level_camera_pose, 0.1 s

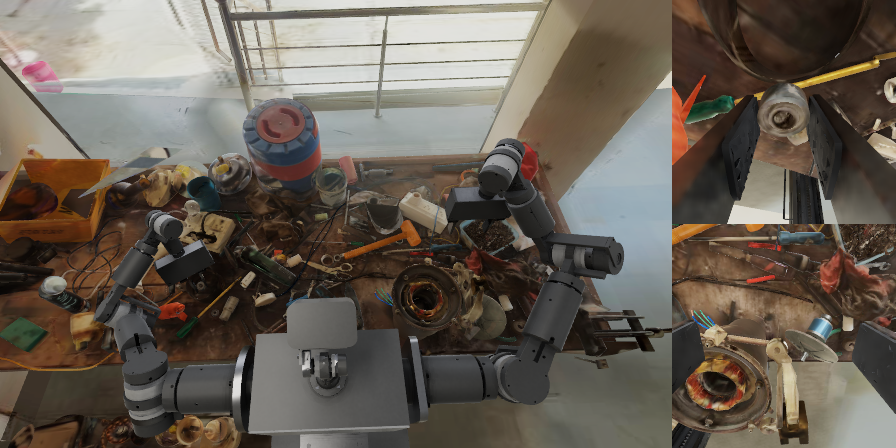R 342 842 507, 1 100 1, 100 -1 2, 86. L -493 1124 460, 14 95 -28, 84 3 54, 27. Camera 1226, -2 85 53, 100 3 0
R585711377501600501600499502086 L377781365514595472584503554027

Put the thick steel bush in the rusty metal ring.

L368778373520596479570501571000
